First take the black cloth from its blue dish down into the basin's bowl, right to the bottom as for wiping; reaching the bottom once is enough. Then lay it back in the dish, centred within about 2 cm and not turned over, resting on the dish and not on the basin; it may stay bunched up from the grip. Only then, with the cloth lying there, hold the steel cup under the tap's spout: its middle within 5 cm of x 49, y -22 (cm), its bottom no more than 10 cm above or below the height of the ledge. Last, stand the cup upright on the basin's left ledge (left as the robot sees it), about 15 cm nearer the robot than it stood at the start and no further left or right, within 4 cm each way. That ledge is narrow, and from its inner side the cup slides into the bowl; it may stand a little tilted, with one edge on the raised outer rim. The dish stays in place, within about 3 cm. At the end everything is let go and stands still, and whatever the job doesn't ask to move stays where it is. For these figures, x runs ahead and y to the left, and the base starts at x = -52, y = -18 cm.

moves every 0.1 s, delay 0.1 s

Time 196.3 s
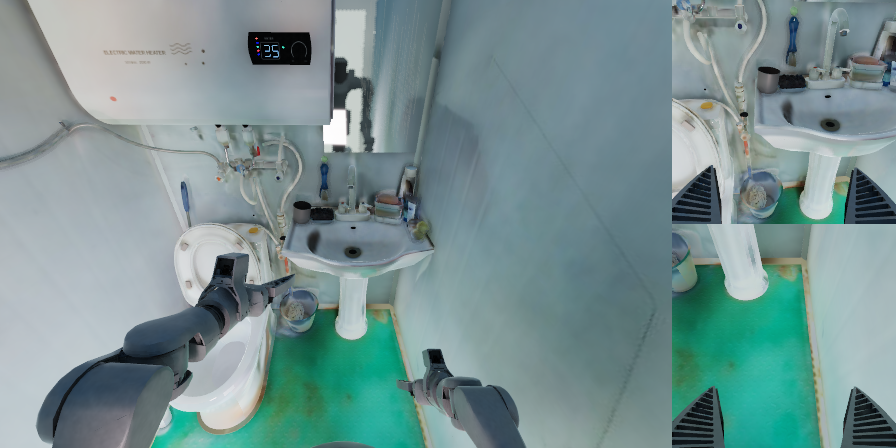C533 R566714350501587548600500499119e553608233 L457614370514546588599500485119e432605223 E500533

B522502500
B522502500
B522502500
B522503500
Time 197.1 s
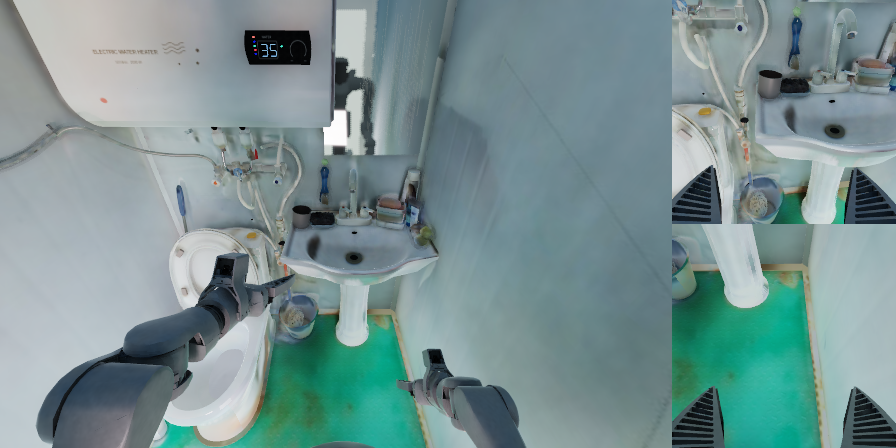C533 R565717348501587548600500498119e551610232 L456616370514546588599500484119e430607223 E500533

B522503500
B522503500
B522503500
B522503500
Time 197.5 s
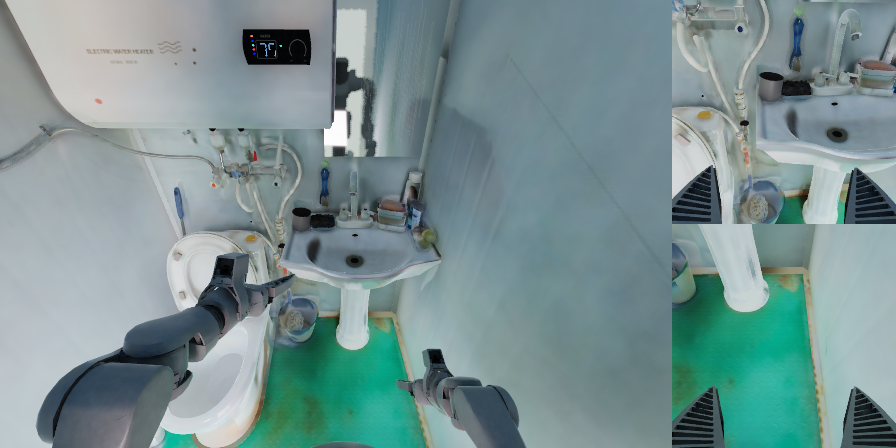C533 R563715348501587548600500499119e551608231 L455614369514546588599500485119e430605222 E500533

B523503500
B523503500
B523502500
B522502500
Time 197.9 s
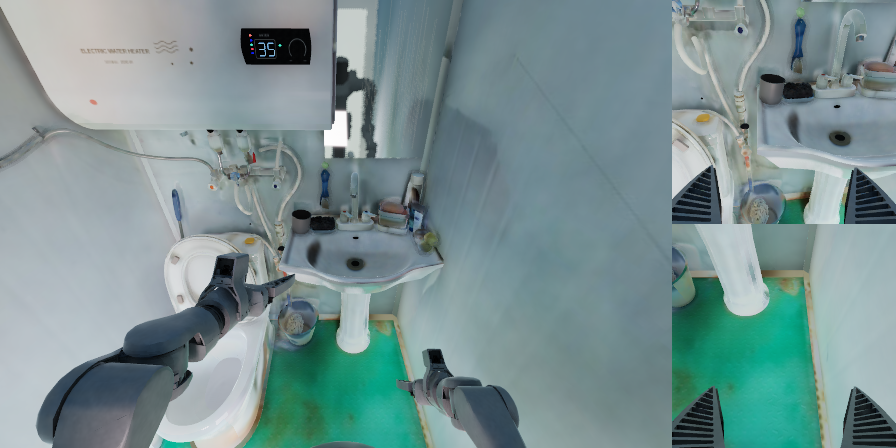C534 R566720348501587548600500499119e555613232 L457619368513546588599500485119e433610221 E500533

B522502500
B522503500
B522503500
B522503500
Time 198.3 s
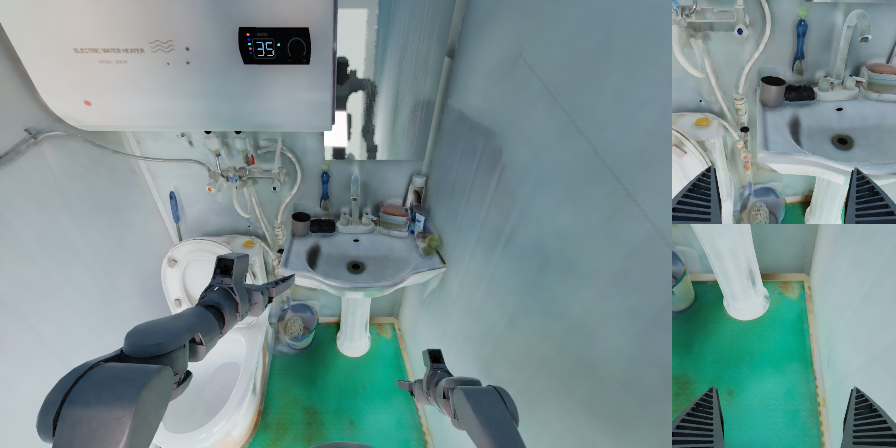C532 R561713348502587548600500497119e548606231 L453612370515546588599500484119e426603223 E500533

B523503500
B523503500
B523503500
B522503500
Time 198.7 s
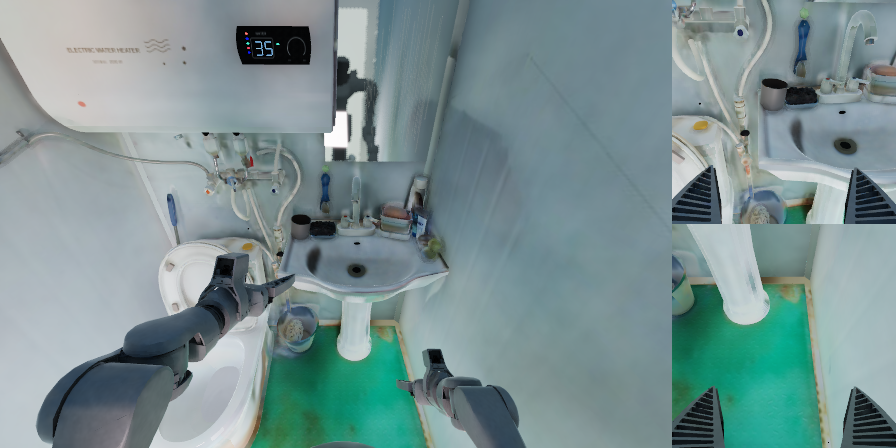C534 R566719347501587548600500498119e553612231 L457618368514546588599500484119e432609221 E500533

B522503500
B522503500
B522503500
B523503500
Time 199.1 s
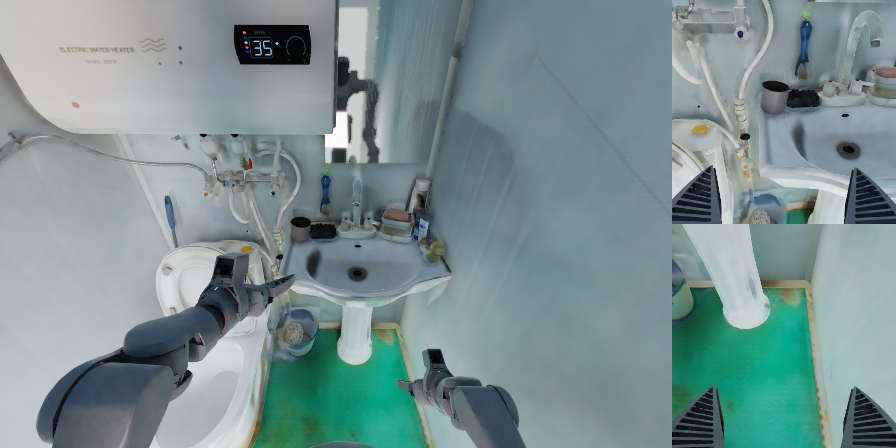C533 R567717347501587548600500498119e554610231 L458617369514546588599500484119e433608222 E500533

B523503500
B523502500
B522502500
B522502500
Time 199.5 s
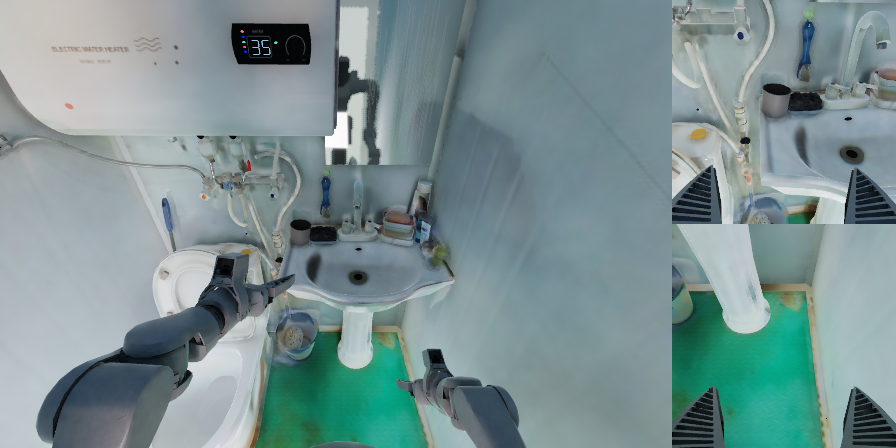C533 R567716348501587548600500499119e555609232 L458615369514546588599500485119e434606222 E500533

B522503500
B522503500
B522503500
B522503500
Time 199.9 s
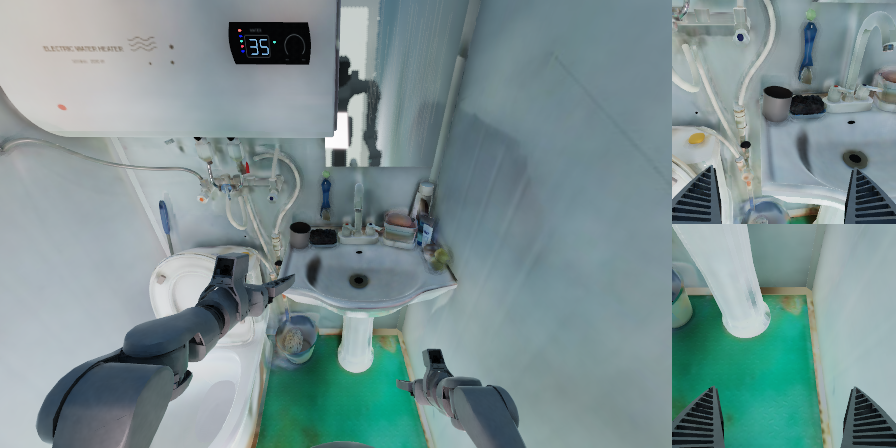C533 R565717346502587548600500497119e551610230 L456617369515546588599500483119e429607222 E500533

B523503500
B523503500
B523503500
B523503500
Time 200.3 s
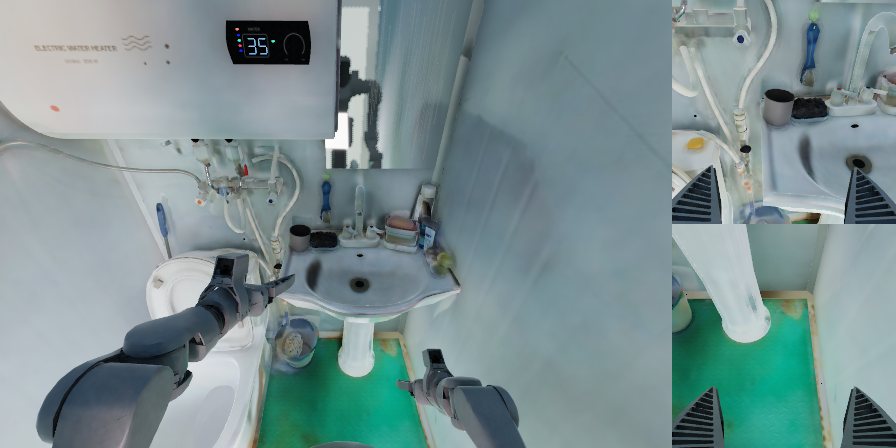C532 R567714350501587548600500499119e555608234 L458614370513546588599500485119e434605223 E500533

B522503500
B522503500
B522503500
B522502500
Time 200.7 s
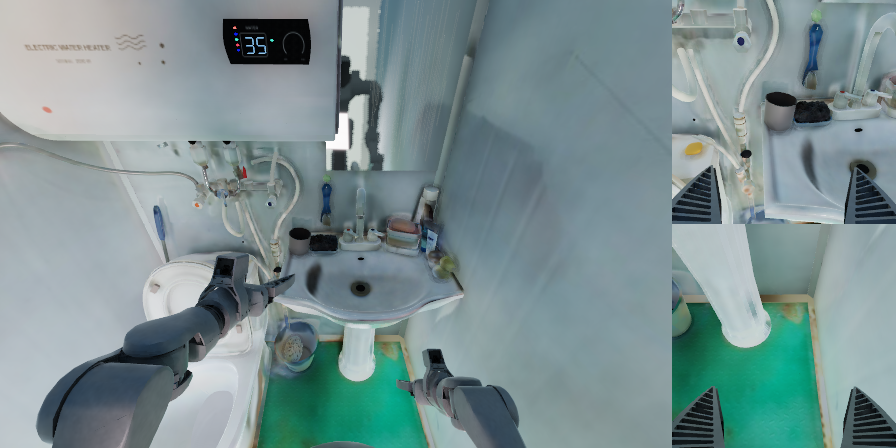C532 R567716350501587548600500499119e555609234 L458615371513546588599500485119e433606224 E500533

B522502500
B522502500
B523503500
B518503500
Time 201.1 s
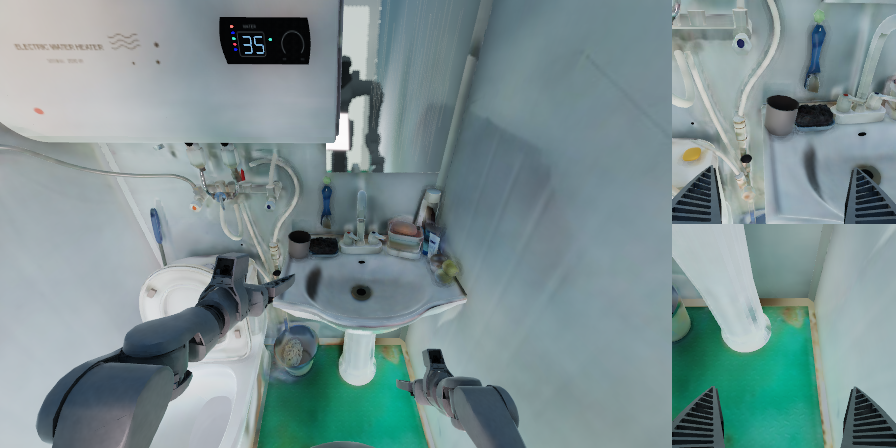C533 R566716347501587548600500498119e553609230 L457615369514546588599500484119e431606221 E500533

B513502500
B508502500
hold
hold
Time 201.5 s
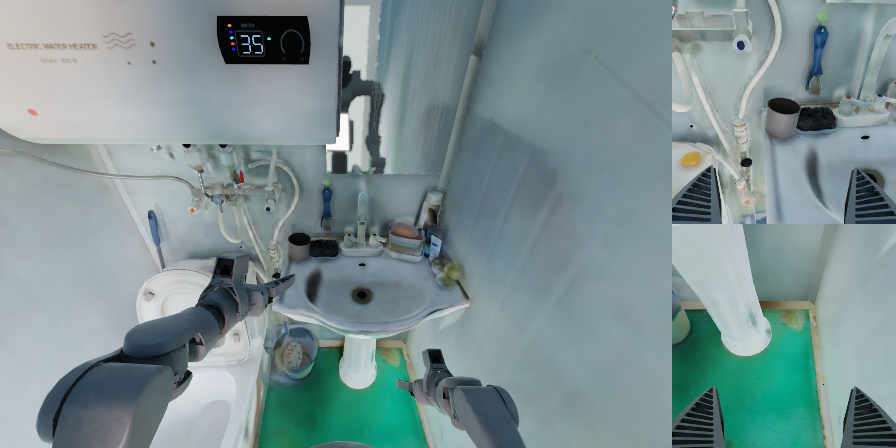C533 R567713353501587548600500499119e555606236 L458613373513546588599500485119e434604226 E500533

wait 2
L502498502501500500500e499500499
L507494508503501498500e501501502
L516488517505501495500e503502507
L523482525507501493500e505504513
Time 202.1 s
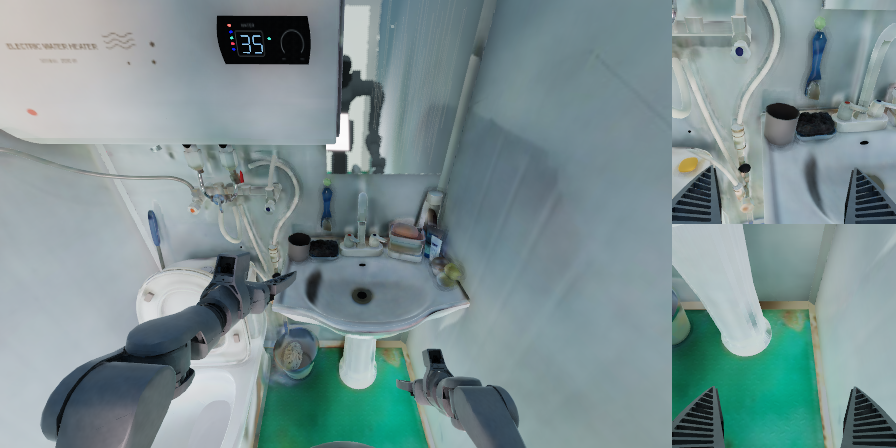C533 R567713353501587548600500499119e555606236 L461610376515542590599498484119e434604227 E500533

L527475533509500490500e507505517
L529469538511499487500e509505520
L528464540511498484500e510505523
L526462541511496480500e511505526
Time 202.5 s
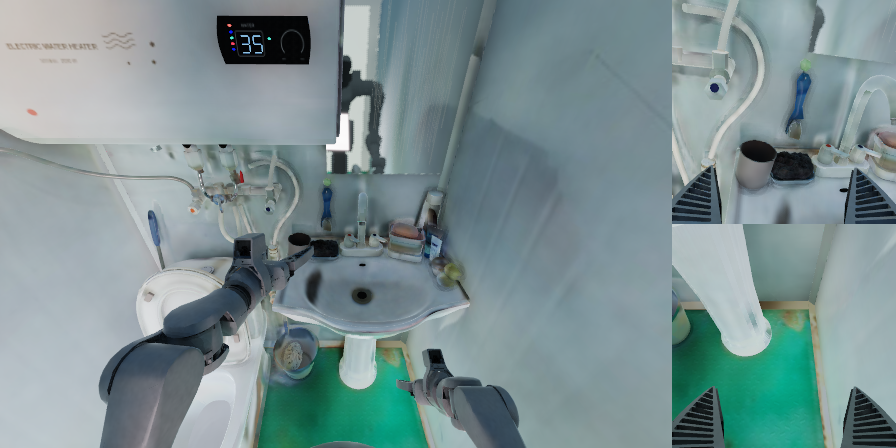C533 R567713353501587548600500499119e555606236 L472598391520525595597483484119e437606235 E500533

L520461542510494477500e512504528
L513465542507492475500e513503531
L506471541505490472500e514502533
L500481540502489470500e514500533
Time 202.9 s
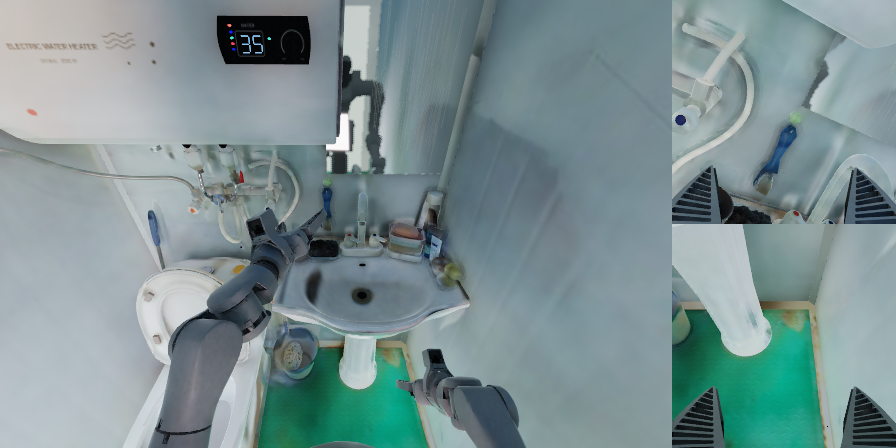C533 R567713353501587548600500499119e555606236 L479584407516508598586451490119e442607247 E500533

L495496537497488470500e514498534
L494511534493487470500e514497534
L496526530490487470500e514495533
L499539525486488471500e514494531
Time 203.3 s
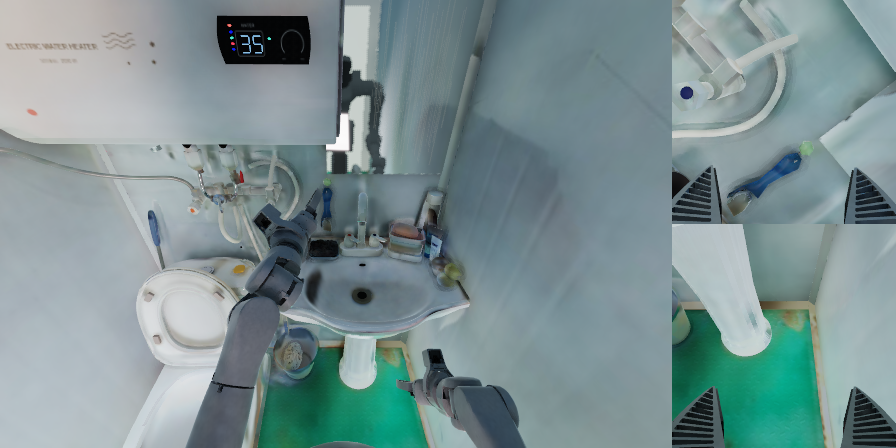C533 R567713353501587548600500499119e555606236 L478589421502512599557418509119e447606259 E500533

L504549518483489473500e513493529
L510553511483491476500e512492527
L515555504482492479500e511492524
L517554497482493481500e510492522
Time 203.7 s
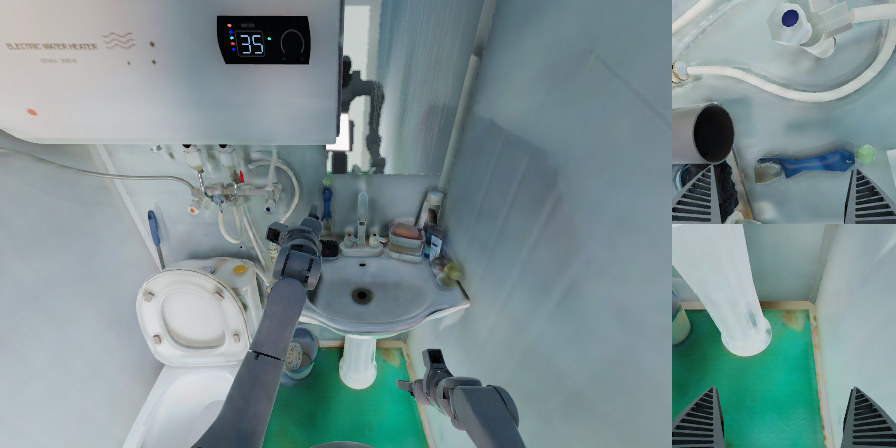C533 R567713353501587548600500499119e555606236 L481612425497537593523410537119e451603270 E500533

L519547493484494484500e509492518
L517540492486495488500e507493515
L514529492489497492500e506494512
L509517495494498495500e504497507
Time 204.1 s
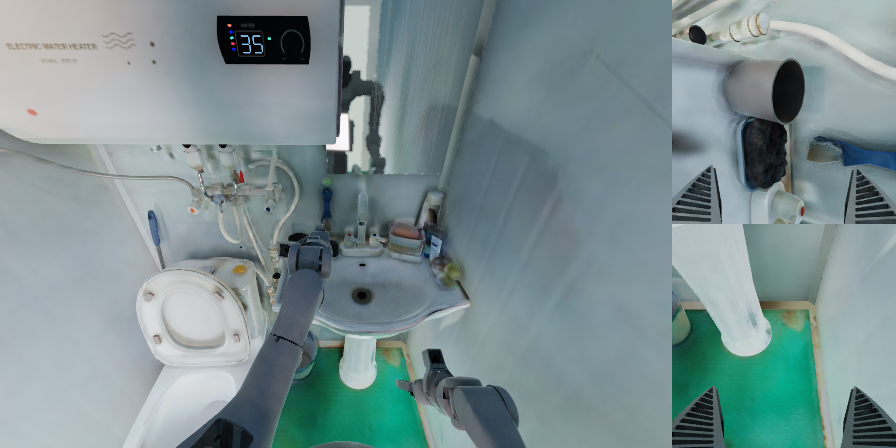C533 R567713353501587548600500499119e555606236 L488628422500555584504417555119e454601276 E500533

L505507498497499497500e502498503
L502503499
L501502499
L501503499
